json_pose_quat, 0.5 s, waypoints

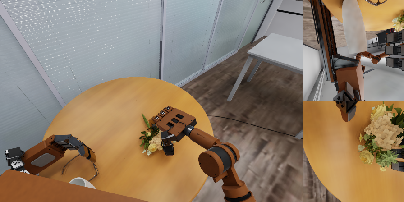R 435 3 99, -28 -31 -91, -96 10 27, 114, tips -127 -32 146, -227 -162 107, -203 -194 109, -176 -220 93. L 174 378 230, -75 -66 5, 50 -62 -60, 115, tips -131 42 141, -209 171 110, -183 201 109, -153 225 98. Base. Head 11 46. Camera 83 12 738, 69 15 -71, 19 -98 -2
{"right": {"position": [0.435, 0.003, 0.099], "rotation": [0.214, 0.672, -0.709, 0.015], "gripper": 0.114, "thumb": [-0.127, -0.032, 0.146], "index": [-0.227, -0.162, 0.107], "middle": [-0.203, -0.194, 0.109], "ring": [-0.176, -0.220, 0.093]}, "left": {"position": [0.174, 0.378, 0.230], "rotation": [0.025, 0.535, 0.436, -0.723], "gripper": 0.115, "thumb": [-0.131, 0.042, 0.141], "index": [-0.209, 0.171, 0.110], "middle": [-0.183, 0.201, 0.109], "ring": [-0.153, 0.225, 0.098]}, "base": [0.000, 0.000, 0.000], "head": [0.201, 0.801]}

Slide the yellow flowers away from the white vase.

{"right": {"position": [0.443, 0.000, 0.099], "rotation": [0.217, 0.672, -0.708, 0.017], "thumb": [-0.128, -0.033, 0.146], "middle": [-0.202, -0.194, 0.109], "ring": [-0.176, -0.220, 0.094]}, "left": {"rotation": [0.023, 0.533, 0.440, -0.722], "gripper": 0.114, "index": [-0.209, 0.172, 0.109], "middle": [-0.182, 0.201, 0.109]}, "base": [0.000, 0.000, -0.001], "head": [0.200, 0.795]}
